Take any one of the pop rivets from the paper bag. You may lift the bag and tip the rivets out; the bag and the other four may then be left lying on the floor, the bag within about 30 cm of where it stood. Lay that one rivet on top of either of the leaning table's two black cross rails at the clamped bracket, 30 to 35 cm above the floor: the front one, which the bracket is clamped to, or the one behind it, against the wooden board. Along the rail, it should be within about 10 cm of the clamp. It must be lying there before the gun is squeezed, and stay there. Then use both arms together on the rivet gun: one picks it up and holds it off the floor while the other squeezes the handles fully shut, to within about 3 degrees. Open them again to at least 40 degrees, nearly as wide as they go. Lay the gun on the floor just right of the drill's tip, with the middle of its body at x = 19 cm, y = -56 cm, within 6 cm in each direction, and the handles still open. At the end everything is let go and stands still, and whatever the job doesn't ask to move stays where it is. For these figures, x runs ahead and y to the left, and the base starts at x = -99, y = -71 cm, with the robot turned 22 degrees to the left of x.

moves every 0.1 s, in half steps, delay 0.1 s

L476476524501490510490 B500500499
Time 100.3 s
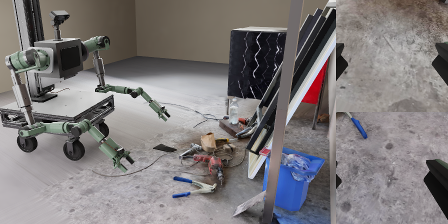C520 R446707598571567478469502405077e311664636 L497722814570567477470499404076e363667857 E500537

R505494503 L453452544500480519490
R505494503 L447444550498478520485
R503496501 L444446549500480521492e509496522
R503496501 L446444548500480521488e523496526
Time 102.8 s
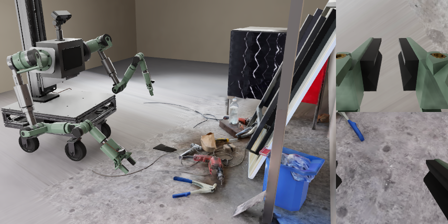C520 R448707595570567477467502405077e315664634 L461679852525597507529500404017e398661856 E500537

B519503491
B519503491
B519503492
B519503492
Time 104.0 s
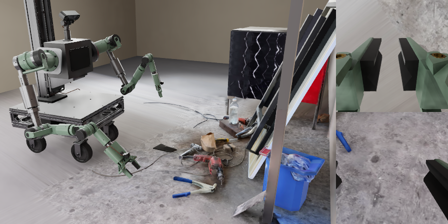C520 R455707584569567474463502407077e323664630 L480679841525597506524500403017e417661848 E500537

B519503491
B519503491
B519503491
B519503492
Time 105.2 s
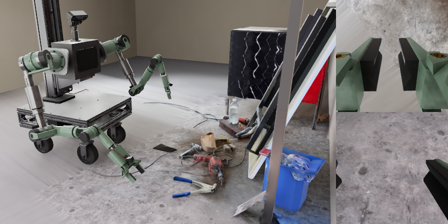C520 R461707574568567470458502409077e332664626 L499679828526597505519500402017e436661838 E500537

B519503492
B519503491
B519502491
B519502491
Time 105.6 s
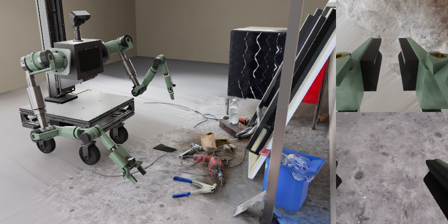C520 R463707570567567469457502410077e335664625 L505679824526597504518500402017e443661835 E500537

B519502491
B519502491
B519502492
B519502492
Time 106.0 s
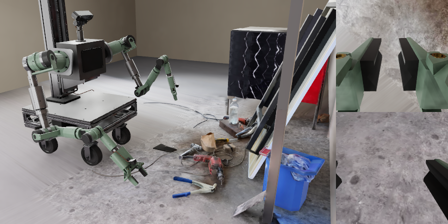C520 R465707567567567468455502411077e337664623 L511679820526597504516500401017e449661832 E500537

B520501491
B520501491
B520501491
B519501491
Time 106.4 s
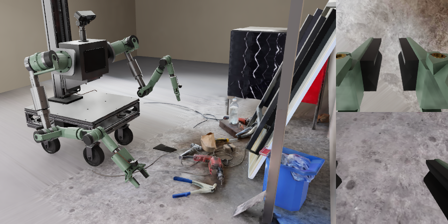C520 R467707563566567467454502411077e340664622 L517679816526597503515500401017e455661829 E500537

B519501491
B519500492
B519500492
B520500491
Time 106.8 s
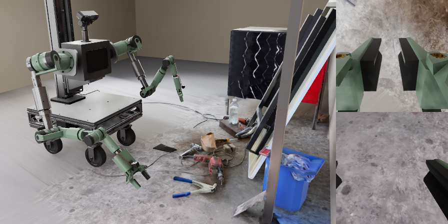C520 R469707559566567466453502412077e343664620 L523679811526597503513500401017e461661825 E500537

B520501491
B520501491
B519501491
B519500491
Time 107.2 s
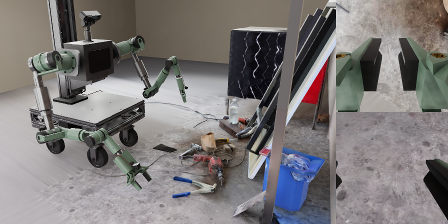C520 R470707556565567465451502413077e346664618 L529679807526597503511500401017e467661822 E500537

B519500492
B519500492
B520500491
B520501491
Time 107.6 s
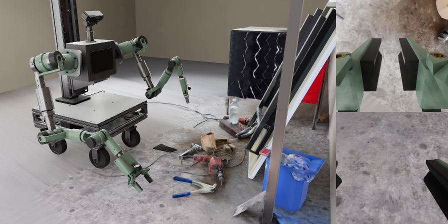C520 R472707552564567464450502414077e348664616 L534679802526597502510500400017e473661818 E500537

B520501491
B520501491
B519500491
B519500492
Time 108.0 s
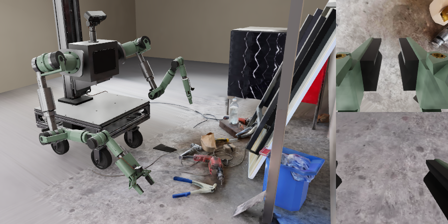C520 R473707548564567463448502414077e351664615 L540679797526597502508500400017e479661814 E500537

B519500492
B519501491
B520501491
B520501491
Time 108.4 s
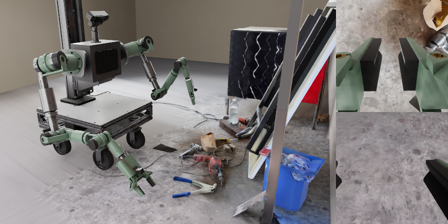C520 R475707544563567462447502415077e353664613 L545679792526597501506500400017e485661810 E500537

B520500491
B520500492
B519500491
B519501491
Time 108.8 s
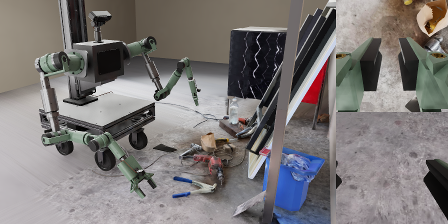C520 R476707540563567461446502416077e356664611 L551679787526597501505500400017e490661806 E500537

B519501491
B519501491
B520500492
B520500492
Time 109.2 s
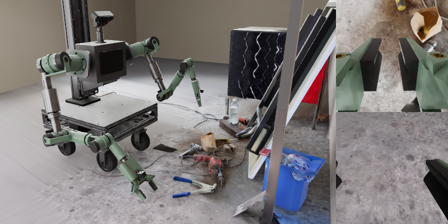C520 R477707536562567460444502417077e358664609 L556679782526597500503500400017e496661802 E500537

B520500491
B520501491
B520501491
B519501491
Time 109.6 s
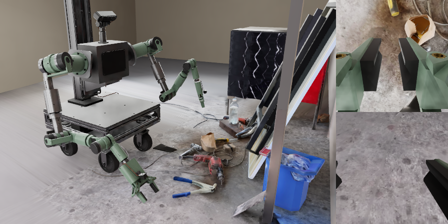C520 R479707532561567459443502418077e361664607 L561679776526597500502500400017e502661797 E500537

B519501492
B519500491
B519500491
B520500491
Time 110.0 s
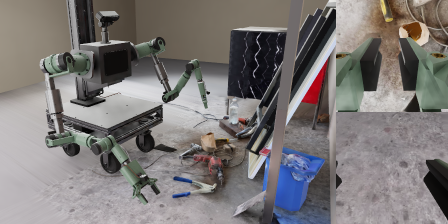C520 R480707528561567458441502419077e363664605 L566679771526597500500500400017e507661793 E500537

B520500491
B520501492
B520501492
B520501491
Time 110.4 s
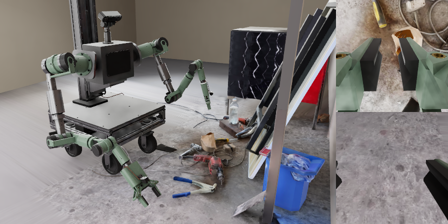C520 R481707524560567457440502420077e366664603 L572679766526597499498500400017e513661788 E500537

B520501491
B520501491
B519500491
B519500491
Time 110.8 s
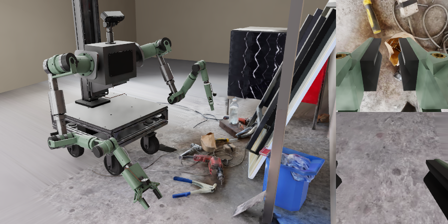C520 R482707520559567456439502421077e368664601 L577679760526597499497500400017e518661784 E500537

B519500492
B519501492
B520501491
B520501491
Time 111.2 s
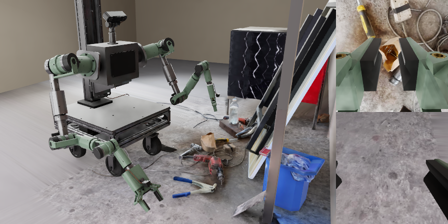C520 R483707516558567455438502422077e371664598 L581679755526597498495500400017e523661779 E500537

B520501491
B520501491
B520500492
B515500494
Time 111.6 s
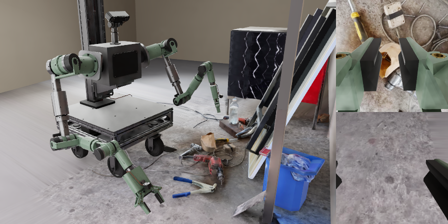C520 R484707512558567454436502423077e373664596 L586679749526597498493500400017e528661775 E500537

B510499496
hold
hold
hold
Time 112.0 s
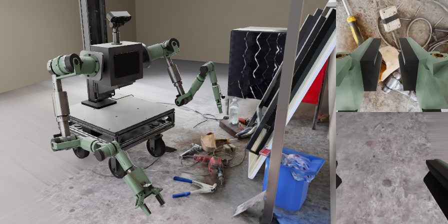C520 R485707511557567453436502423077e374664595 L588679747526597498493500400017e531661773 E500537

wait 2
L500504500501498502500e503500500
L503516500502494506500e507498502
L506532501504490512500e513496503
L504544502508486519500e521492504
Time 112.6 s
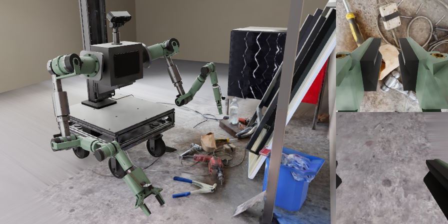C520 R485707510557567453436502423077e374664595 L588683747521598501497501400017e532660773 E500537

L502556506509480524500e525490505
L500564510510474528500e528488509
L495568517512470531500e532486508
L489568522512468531500e530486509
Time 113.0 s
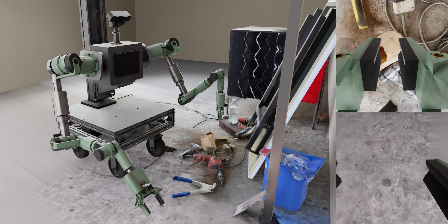C520 R485707510557567453436502423077e374664595 L588697749499599511516511402017e538658775 E500537

L482566525514464530500e529484510
L476560527515462531500e530484509
L473554530515464531500e530482509
L470544530514464527500e528484509
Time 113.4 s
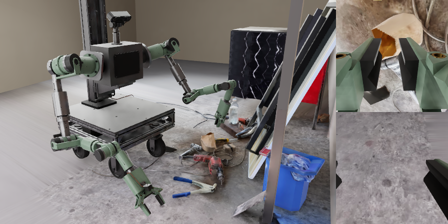C520 R485707510557567453436502423077e374664595 L583711755471594518539528412017e544654776 E500537

L471534524513468523500e522486508
L474526519511474520500e519488505
L480518514508480516500e515490503
L489510509505488509500e510494502
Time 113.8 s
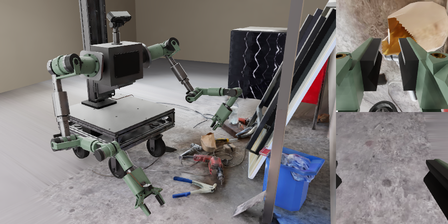C520 R485707510557567453436502423077e374664595 L577717759453587518550543425017e548652778 E500537

L497502503e501498502
hold
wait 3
L496510501
L494518502502498499500
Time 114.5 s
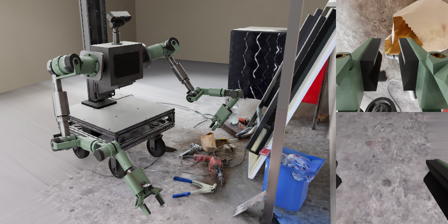C520 R485707510557567453436502423077e374664595 L576717759452586517552543426017e548652778 E500537

L491520502
L490520503
L490518503
L494510502
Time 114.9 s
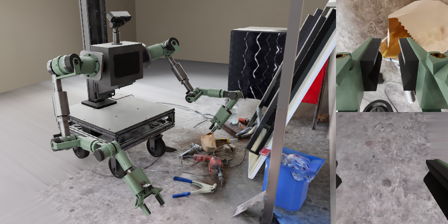C520 R485707510557567453436502423077e374664595 L575721759453587517553543427017e547653778 E500537

L496510501
L494512502
L493512503
L493512503
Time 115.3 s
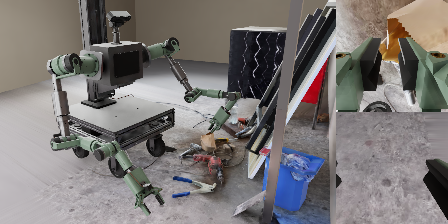C520 R485707510557567453436502423077e374664595 L574723760453587517553543427017e545653779 E500537

L494510502
L494510502
L496508501
L496506501
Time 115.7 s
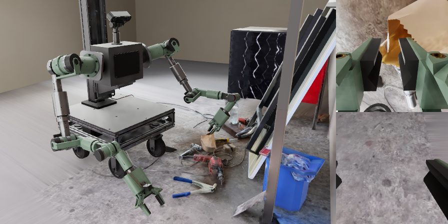C520 R485707510557567453436502423077e374664595 L573725760453587517553543427017e544654779 E500537

L496506501
L496506501
L496506501
L497508503
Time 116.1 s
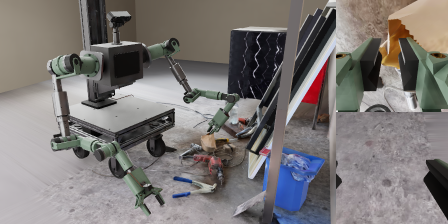C520 R485707510557567453436502423077e374664595 L572727760453587517553543427017e544654780 E500537

L498508501
L497506500
L496506501
L496506501
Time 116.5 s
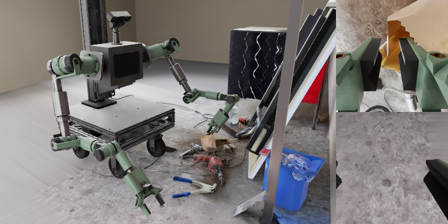C520 R485707510557567453436502423077e374664595 L571728761453587517553543427017e543655780 E500537

L496506501
L496508501
L498506501
hold
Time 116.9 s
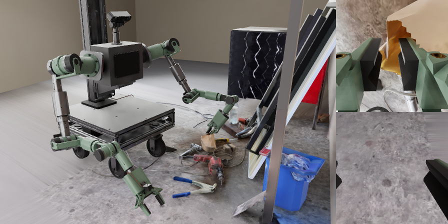C520 R485707510557567453436502423077e374664595 L571729761453587517553543427017e542655780 E500537

hold
hold
hold
L500500500500500500482
L500500500500500500482
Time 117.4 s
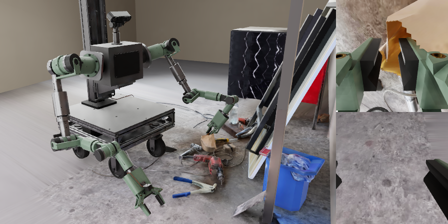C520 R485707510557567453436502423077e374664595 L570729761453586517553543427008e542655780 E500537

L498500501501498502492
hold
hold
hold
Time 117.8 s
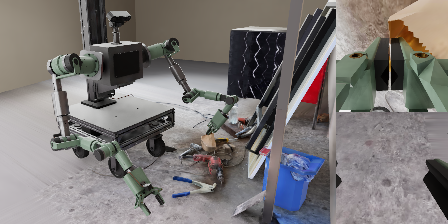C520 R485707510557567453436502423077e374664595 L570729762452586517552544427001e542655781 E500537

hold
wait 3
L502466506495502494498
L506430513490504488498
L505454522488504482498
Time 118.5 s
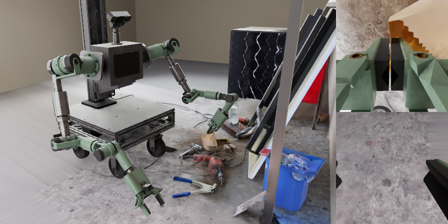C520 R484707510557567453436502423077e374664595 L571722762457589514553538424001e539656784 E500537

L506486526485504479498
L504496527486506483498
L503498526488506482498
L505496525485504479498
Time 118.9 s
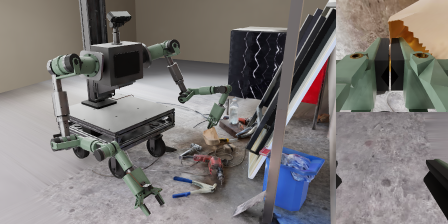C520 R484707510557567453436502423077e374664595 L573720767471595506555522419001e531658795 E500537

L503498523486504483498
L505498525488506482498
L506496526485506479498
L502496524485504481498
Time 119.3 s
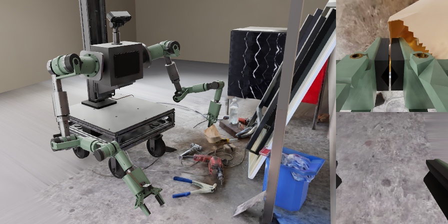C520 R484707510557567453436502423077e374664595 L574719772486599496553504415001e520659806 E500537

L502496524485504481498
L504498527484506477498
L502498522488504482498
L502498522486502480498
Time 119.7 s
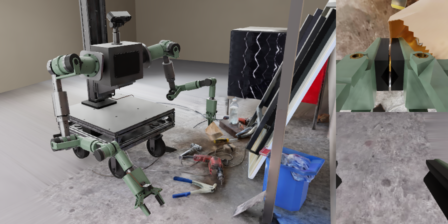C520 R485707510557567453436502423077e374664595 L574718778500599486550488414001e506658815 E500537

L506498523481506474498
L500500518490504485498
L501500520489502483498
L506498521480506472498
